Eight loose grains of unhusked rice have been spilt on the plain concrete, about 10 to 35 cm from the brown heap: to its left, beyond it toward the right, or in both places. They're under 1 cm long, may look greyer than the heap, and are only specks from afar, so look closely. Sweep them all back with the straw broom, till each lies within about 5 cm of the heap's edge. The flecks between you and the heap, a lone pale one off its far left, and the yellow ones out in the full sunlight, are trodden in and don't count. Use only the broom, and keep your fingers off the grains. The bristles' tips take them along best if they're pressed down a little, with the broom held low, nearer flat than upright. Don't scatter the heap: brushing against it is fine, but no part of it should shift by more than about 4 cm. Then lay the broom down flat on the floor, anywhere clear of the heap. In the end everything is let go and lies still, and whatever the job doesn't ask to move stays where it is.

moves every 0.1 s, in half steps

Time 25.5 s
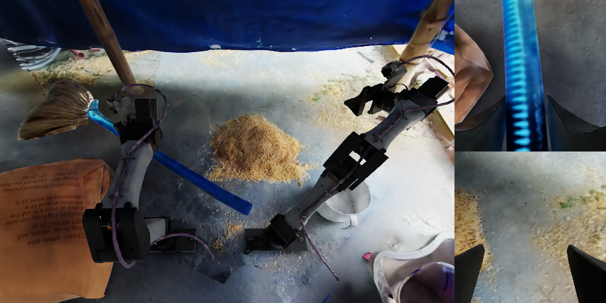C558 R606648397456522587590509543087 L417667367433557547563509577038

L556466470500496500490
L533468482504494501490
L532470484505494503490
L539474479499496506490
L555474476497502505490
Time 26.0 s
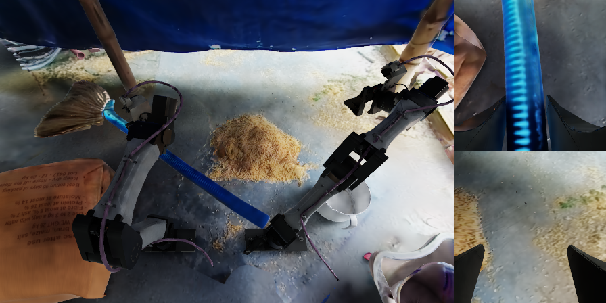C558 R606648397456522587590509543087 L429661363439561550568509573038

L536478488
L535480490503498506490
L540484485497500507490
L554484485495504507490
L538490496499500508490
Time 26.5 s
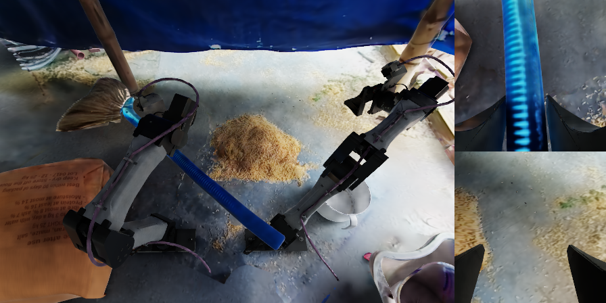C558 R606648397456522587590509543087 L445655359449565557577505564038

L539494503500500510490
L545494504498504513490
L550492508498508513490
L553500525500514514490
L551506540501518516490
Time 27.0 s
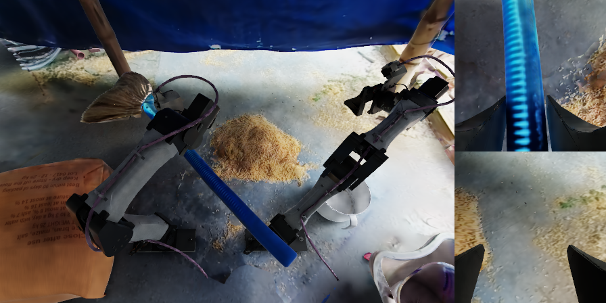C558 R606648397456522587590509543087 L459652360458565563584500555038

L537512540499516518490
L530522548498520523490
L526528558500524524490
L523536561497526529490
L514558556490530536490
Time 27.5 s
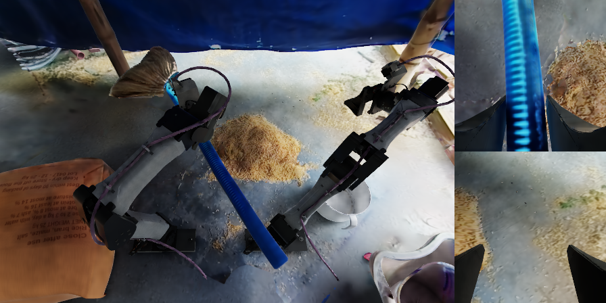C558 R606648397456522587590509543087 L471648371471559576590491542038

L514572560486532537490
L514574560486530535490
L508578561486528535490
L509582565487528533490
L507582566489526530490
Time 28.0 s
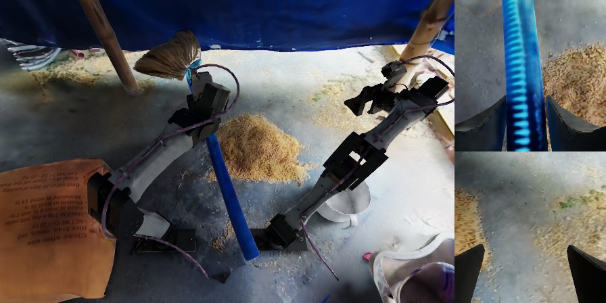C558 R606648397456522587590509543087 L479652387484551584598496521038

L504586568487524529490
L502590571486524525490
L501592575488522522490
L496584547487516520490
L496584545487516518490
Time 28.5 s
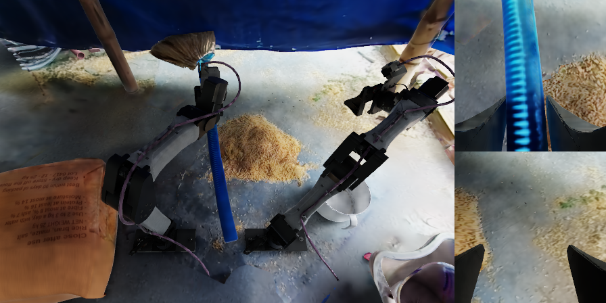C558 R606648397456522587590509543087 L483658402492548587600501509038

L496584558489514516490
L497586576492514514490
L493580556488512512490
L500568559491514510490
L504552570499516506490
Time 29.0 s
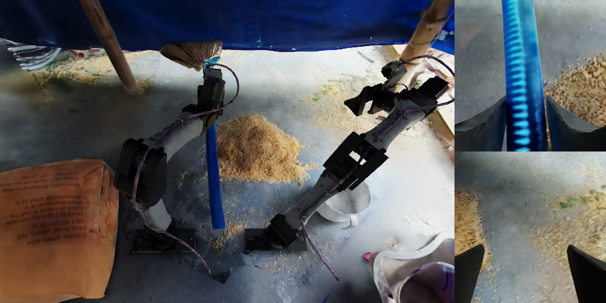C558 R606648397456522587590509543087 L484668414496549587600505501038

L507546588503516506490
L501542565499512506490
L501550565499514506490
L504550572501516506490
L505552588503516506490
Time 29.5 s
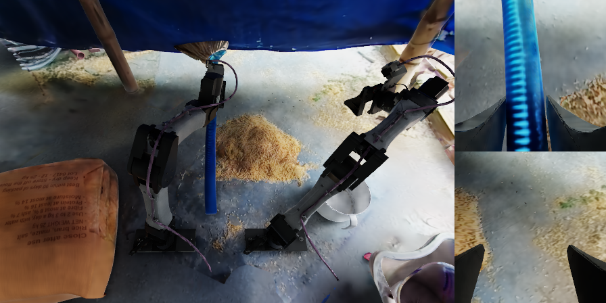C558 R606648397456522587590509543087 L485672426502545589600505495038

L501548567499514506490
L503550564499516504490
L506548572501518504490
L509548586503520504490
L516550582503526504490
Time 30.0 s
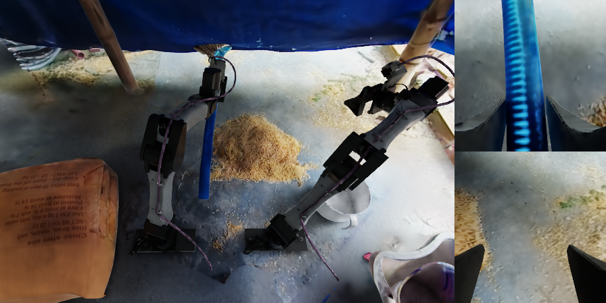C558 R606648397456522587590509543087 L487678443509542590599506487038

L523554577501534504490
L536544555499544504490
L544536533497550505490
L551520501495556505490
L554508483493560505490
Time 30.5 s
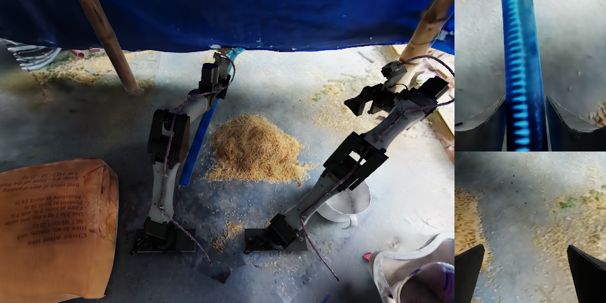C558 R606648397456522587590509543087 L494682450528544585593507465038

L547496457491562506490
L541484442489562508490
L529464430491556508490
L524428425497552505490
L518400442508546499490
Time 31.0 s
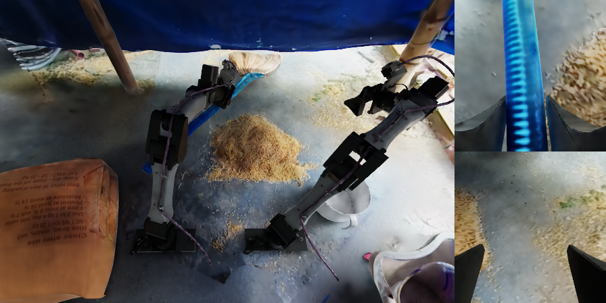C558 R606648397456522587590509543087 L500687436547562563578504438038

L517384442510544496490
L514390437506544497490
L512412439501540496490
L510424437497540494490
L509428432491542493490
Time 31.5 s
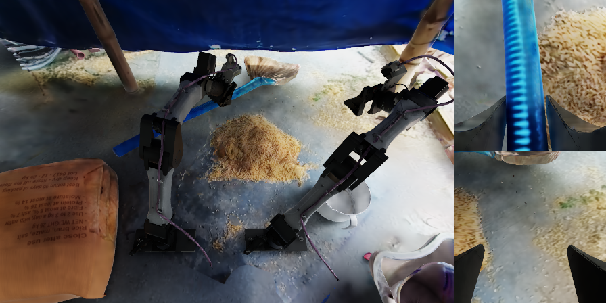C558 R606648397456522587590509543087 L502675423556568547564500423038

L508434438491538493490
L508432440492538491490
L509436436490538490490
L510468437484536489490
L512498449484534489490
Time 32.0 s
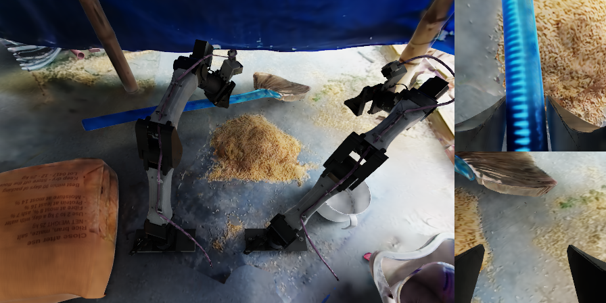C558 R606648397456522587590509543087 L500664409559575529551493414038

L513528469486526490490
L511548484486520492490
L510560490485514493490
L512564490483512493490
L512570490481510493490
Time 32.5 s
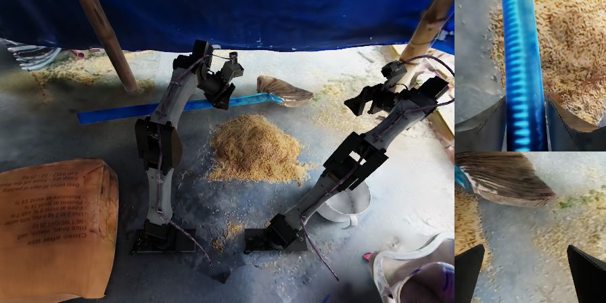C558 R606648397456522587590509543087 L500665407560576526546494411038

L512570488479510494490
L512570488479510494490
L512572488479510495490
L512568488479510495490
L512566488479510495490
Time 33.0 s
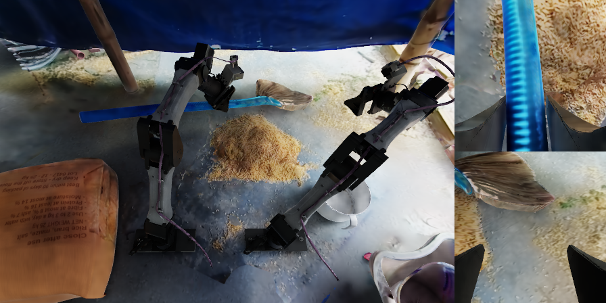C558 R606648397456522587590509543087 L500669408559577524546493411038

L512564488481508495490
L512558486481508493490
L512556486481508493490
L511556484481508493490
L511556484481508493490
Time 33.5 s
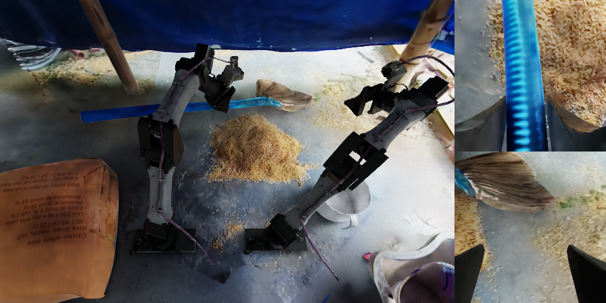C558 R606648397456522587590509543087 L500669408559577524545493411038

L511556484481508493490
L511556484481508493490
L511550484481506493490
L509536484485506494490
L508522486489504496490
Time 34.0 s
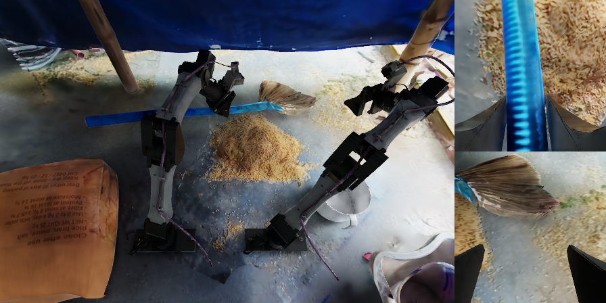C558 R606648397456522587590509543087 L502676407560578518543487411038

L505508491493502497490
L503502493
L501500496
hold
hold
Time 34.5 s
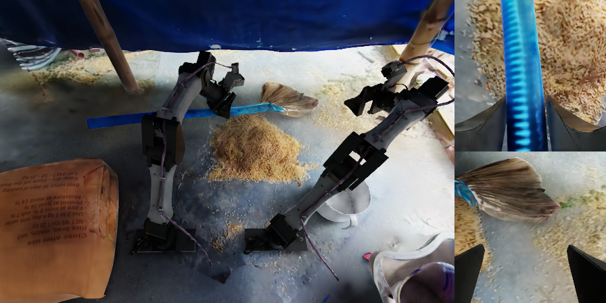C558 R606648397456522587590509543087 L502676406562577516542485410038

hold
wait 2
L495498497
L493496493498500502490
L487492482496500503490
L483488474497500505490
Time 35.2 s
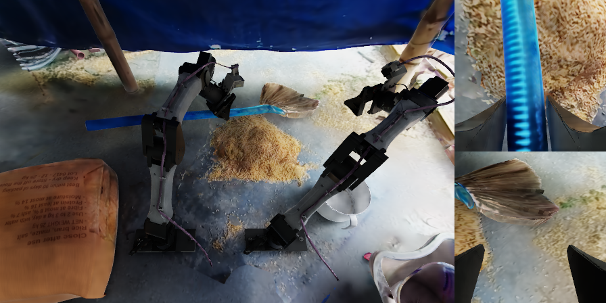C558 R606648397456522587590509543087 L502677404561578513542482411038

L476480468497500507490
L469470459497500509490
L464458457502500510490
L460446458506500511490
L456442459508500513490
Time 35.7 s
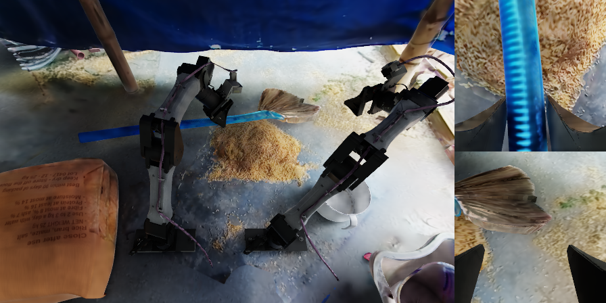C558 R606648397456522587590509543087 L498678395557582503542475413038

L455444461508500513490
L453450461509500515490
L451454462509498515490
L450456458507498515490
L452456455507498517490
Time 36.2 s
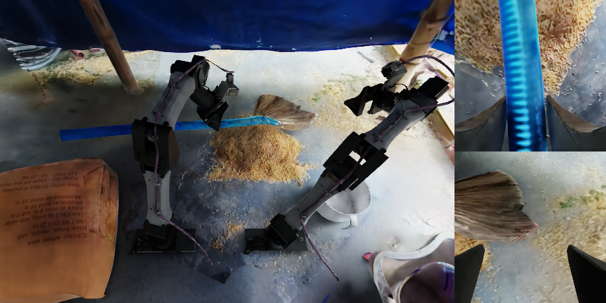C558 R606648397456522587590509543087 L492673386552585499541474413038

L454458455507498517490
L456460455505498517490
L455460451505498517490
L457462451505500517490
L457462453509498515490
